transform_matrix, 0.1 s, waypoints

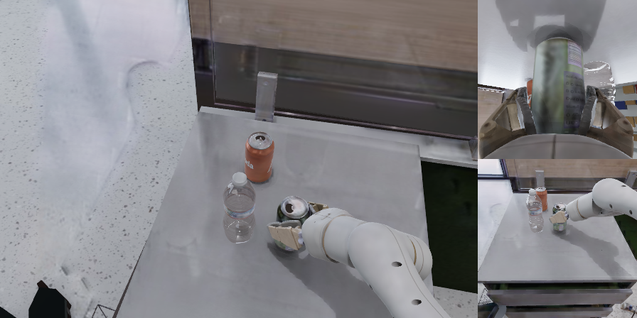R 638 -11 74, 53 56 -64, -73 68 -1, 70. Camera 162 5 803, 64 12 -76, 20 -98 1
matrix: -0.432 -0.731 0.528 0.638 -0.470 0.682 0.560 -0.011 -0.770 -0.006 -0.638 0.074; gripper: 0.070

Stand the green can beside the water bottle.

matrix: -0.437 -0.729 0.527 0.639 -0.469 0.684 0.558 -0.013 -0.768 -0.003 -0.641 0.069; gripper: 0.035
